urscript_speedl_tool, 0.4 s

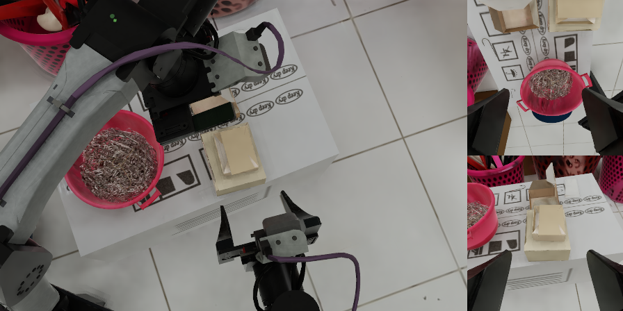R 29 835 114, -26 13 96, 97 4 25, 87. L -79 755 246, 25 96 6, 26 0 -97, 86. Camera 966, 0 98 22, 100 0 0

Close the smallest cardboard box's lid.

speedl(in_tool([0.000, 0.000, 0.000, 0.00, 0.00, 0.00]), a=5) # right
rq_move(1) # right
speedl(in_tool([0.000, 0.000, 0.000, 0.00, 0.00, 0.00]), a=5) # left
rq_move(0) # left
